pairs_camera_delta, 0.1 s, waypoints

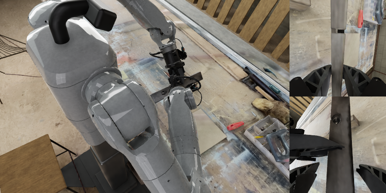R 142 -41 935, 10 -25 96, 36 91 20, 71. L 169 -61 953, 36 91 20, 38 5 -92, 17. Camera 840, 1 -61 -79

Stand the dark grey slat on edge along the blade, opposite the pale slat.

R: position x=+1 y=+1 z=+1 rotation rx=-0.5 ry=+0.2 rz=-0.1 grip=+1 | L: position x=+0 y=+0 z=-1 rotation rx=-0.2 ry=+0.1 rz=-0.2 grip=-17
